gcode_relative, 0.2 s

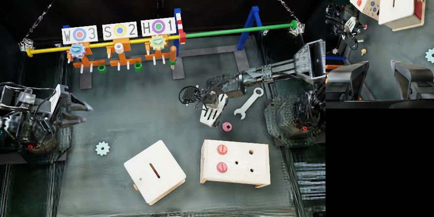R 20 -185 53, -12 -21 -97, -87 50 0, 53. L -10 245 252, -7 -79 -61, -43 58 -69, 38. Camera -309 23 1003, 37 -1 -93, -6 -100 -2

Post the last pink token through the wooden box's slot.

T1 G91 G1 X-5.0 Y-9.8 Z-3.9 A-0.2 B0.6 C0.1 S51.8
T2 G91 G1 X0.0 Y0.0 Z0.0 A0.0 B0.0 C0.0 S38.5
